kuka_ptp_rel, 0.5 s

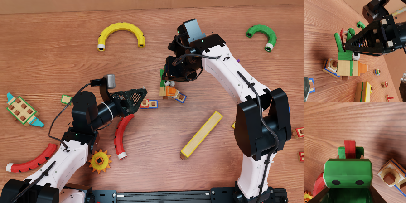R joints 21 117 94 -53 -26 20, 390 -28 117, 5 48 -88, 7 -88 -47, 29. L joints -12 76 23 33 38 -45, 314 77 170, 60 -76 -27, -28 -51 81, 91. Camera 19 24 908, 34 1 -94, -2 -100 -1

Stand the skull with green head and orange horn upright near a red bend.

R: PTP_REL {A1 2.06, A2 0.73, A3 1.88, A4 -3.67, A5 1.59, A6 -10.30}
R: GRIP(0.0)
L: PTP_REL {A1 14.31, A2 -7.85, A3 8.21, A4 -21.76, A5 13.25, A6 9.61}
